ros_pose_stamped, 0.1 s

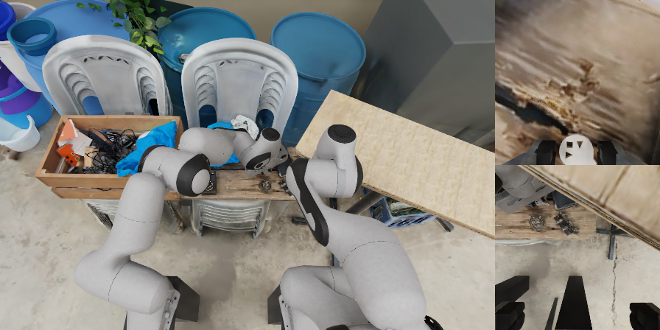R 323 -278 326, 1 -1 -100, 2 -100 1, 78. L 536 -134 11, -1 0 -100, 50 -87 0, 31. Camera -105 -43 1180, 50 -1 -87, 3 -100 2
right_pose: {position: {x: 0.3229, y: -0.2782, z: 0.3263}, orientation: {x: 1.000, y: 0.009, z: 0.004, w: 0.006}}
right_gripper: {position: 0.0780}
left_pose: {position: {x: 0.5364, y: -0.1341, z: 0.0109}, orientation: {x: -0.966, y: -0.258, z: 0.004, w: 0.001}}
left_gripper: {position: 0.0313}

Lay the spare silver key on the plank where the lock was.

left_pose: {position: {x: 0.5358, y: -0.1329, z: 0.0220}, orientation: {x: -0.966, y: -0.258, z: 0.001, w: 0.004}}
left_gripper: {position: 0.0294}
